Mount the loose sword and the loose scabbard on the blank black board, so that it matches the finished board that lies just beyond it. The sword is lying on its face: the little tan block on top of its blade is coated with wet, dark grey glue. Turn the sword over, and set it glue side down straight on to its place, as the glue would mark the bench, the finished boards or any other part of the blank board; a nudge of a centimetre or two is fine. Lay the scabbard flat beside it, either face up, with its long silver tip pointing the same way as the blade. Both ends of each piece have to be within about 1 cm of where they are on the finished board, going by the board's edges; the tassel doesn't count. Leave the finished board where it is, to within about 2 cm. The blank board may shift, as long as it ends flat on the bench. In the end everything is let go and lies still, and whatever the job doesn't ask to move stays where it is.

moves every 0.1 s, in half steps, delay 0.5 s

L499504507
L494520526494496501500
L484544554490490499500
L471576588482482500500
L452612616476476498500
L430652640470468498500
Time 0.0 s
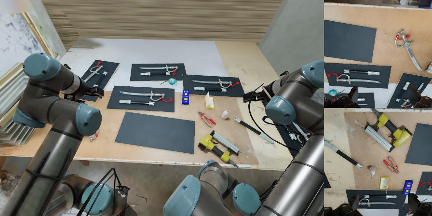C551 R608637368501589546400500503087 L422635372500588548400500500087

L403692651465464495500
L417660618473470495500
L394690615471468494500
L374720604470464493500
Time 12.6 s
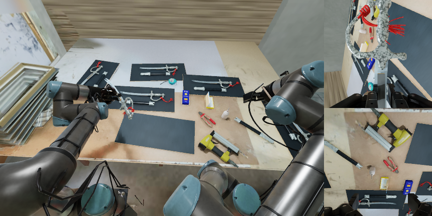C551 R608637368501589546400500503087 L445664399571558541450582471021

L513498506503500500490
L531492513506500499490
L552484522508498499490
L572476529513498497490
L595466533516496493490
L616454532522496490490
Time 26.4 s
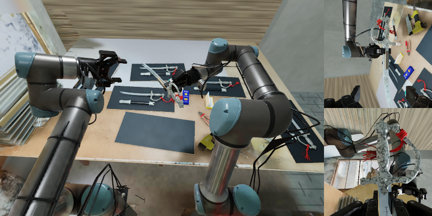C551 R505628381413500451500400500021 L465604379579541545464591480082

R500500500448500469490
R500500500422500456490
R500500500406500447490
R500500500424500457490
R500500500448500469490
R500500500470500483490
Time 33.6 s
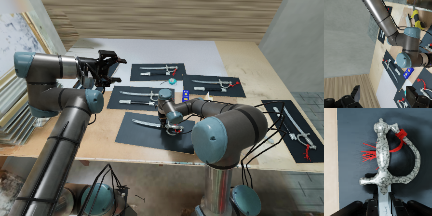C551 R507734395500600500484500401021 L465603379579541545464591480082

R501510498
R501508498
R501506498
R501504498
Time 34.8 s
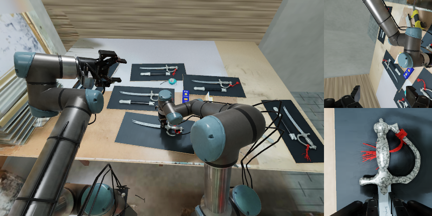C551 R507736394500600500484500401021 L465603379579541545464591480082

hold
hold
hold
hold
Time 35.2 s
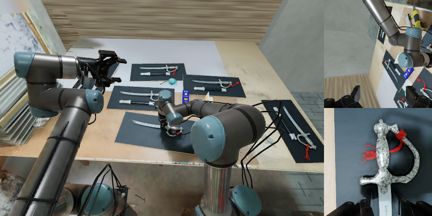C551 R507736394500600500484500401046 L465603379579541545464591480082

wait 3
R500476500
R500454500
R517414498500502500500
R533378501502506501500
R571368499502510501504
R604370501502514501500
R628378500500518500508
R644388496500520500508
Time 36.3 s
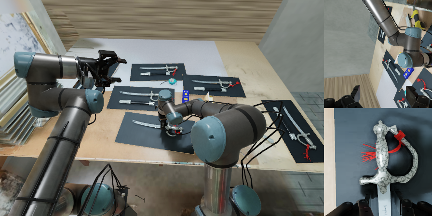C551 R507732394500600499484500401046 L465603379579541545464591480082

R615416497500516500508
R619420495500518500507
R623420496500518500500
R636412496500520500506
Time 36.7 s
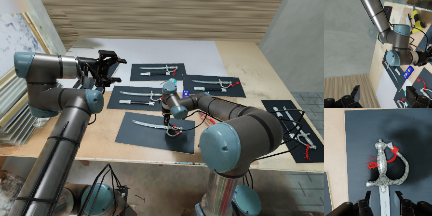C551 R516718394500600500479500402049 L465603379579541545464591480082

R647406495500520500500
R656402495500522500507
R619424495500516500507
R622422495500516500505
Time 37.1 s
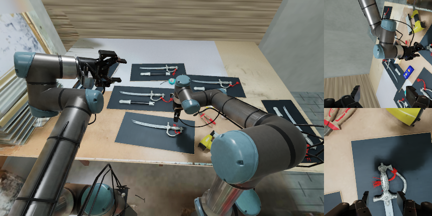C551 R533706394500600500471500404056 L465603379579541545464591480082

R625418497502518501507
R638410498502520501505
R649404497502522501507
R654400496500522500507
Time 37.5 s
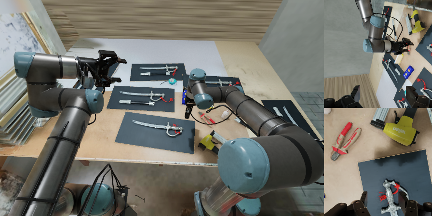C551 R550696393500600499463499407061 L465603379579541545464591480082

R618422497500516500508
R620420496501516498507
R623418496501516498500
R636410496501520498507
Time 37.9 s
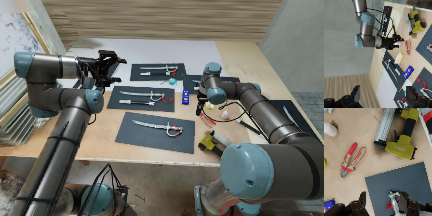C551 R566686393500600500456500410066 L465603379579541545464591480082

R649404497500520500500
R656400495500522500506
R620422496500516500506
R622420495502518501500
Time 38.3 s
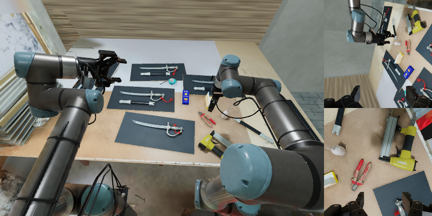C551 R579677393500600500450500413073 L465603379579541545464591480082

R624418495502518501506
R637410495502520501500
R649404497500520500507
R654402496500522500507
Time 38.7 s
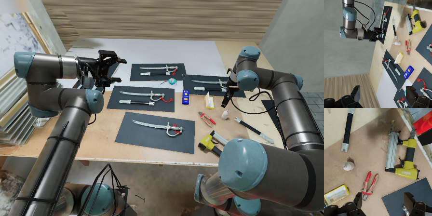C551 R597666393500600499443500418078 L465603379579541545464591480082

R619424498500516500505
R583448497500512500500
R547470497501506498500
R523484498
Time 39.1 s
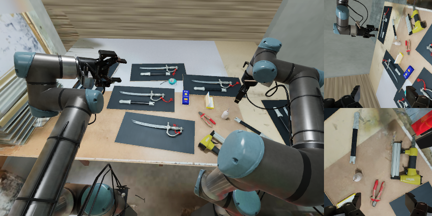C551 R612656392500600500437500422083 L465603379579541545464591480082

R511492499
R506494499
R503496500
R503496500
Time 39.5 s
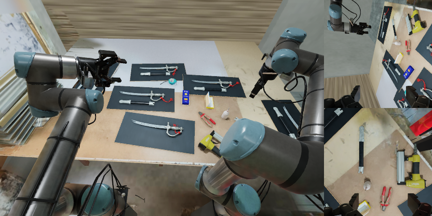C551 R626648392500600500432500427087 L465603379579541545464591480082

hold
hold
R507508504
R528540516
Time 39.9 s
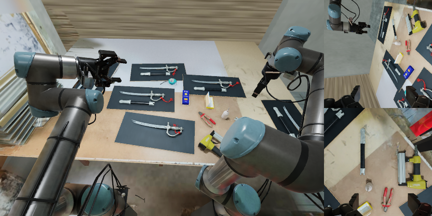C551 R627647392500600500432500427087 L465603379579541545464591480082

R558588533
R592648546
R621706549
R601674538
R612710528
R618738515
R593694507
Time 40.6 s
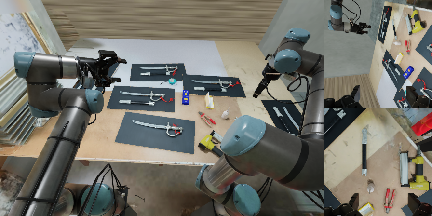C551 R631653394501600500432501427087 L465603379579541545464591480082

R597722493
R591734475
R570686475
R565694463
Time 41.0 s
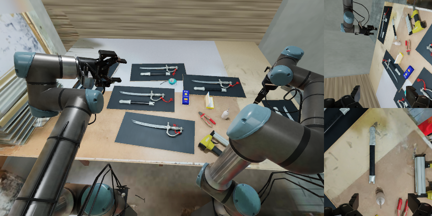C551 R645677399501600500432501427087 L465603379579541545464591480082

R554684454
R544672451
R532640456
R518596469
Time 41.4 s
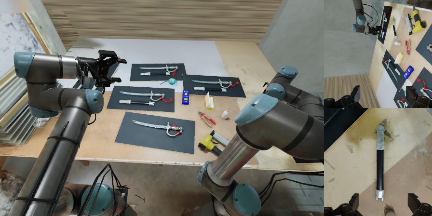C551 R657704399501600500432501427087 L465603379579541545464591480082

R510558479
R503530490
R499516494
R500508497
